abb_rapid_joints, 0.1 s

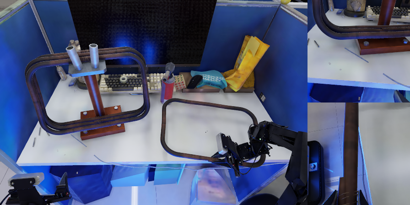R joints -21 108 66 -62 -48 -106, 308 -287 61, 10 74 -66, 98 -19 -6, 19. L joints -8 10 4 -8 -7 -4, 247 292 138, 97 -2 -25, 0 -100 5, 88. Camera -3 2 719, 69 -8 -72, -8 -100 4
T_ROB_R: MoveAbsJ [-21.4,108.3,66.2,-62.0,-48.1,-106.4], vmax, fine, tool0;
T_ROB_R: g_MoveTo 19.3;
T_ROB_L: MoveAbsJ [-8.2,10.0,4.4,-7.5,-6.8,-3.8], vmax, fine, tool0;
T_ROB_L: g_MoveTo 87.8;

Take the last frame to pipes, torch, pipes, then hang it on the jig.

T_ROB_R: MoveAbsJ [-24.5,101.7,60.6,-65.9,-51.5,-109.2], vmax, fine, tool0;
T_ROB_R: g_MoveTo 0.0;
